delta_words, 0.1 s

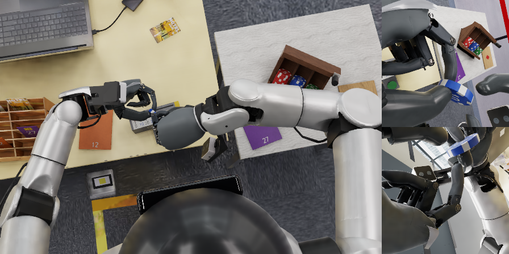R -64 946 173, -62 56 55, -67 -3 -74, 26, tips 47 113 104, 42 140 121, 16 103 60, 2 115 66, -20 114 63. L -90 964 194, 72 20 -66, -67 -2 -74, 6, tips 58 -130 93, 44 -139 106, 21 -111 51, 1 -118 56, -19 -119 55. Camera 1260, 0 99 16, 100 0 0

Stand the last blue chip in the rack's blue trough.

R left 13 down 11 away 10 tipaway 0 close 2i500500500r500500500 L right 0 close 6t500500500i500500500
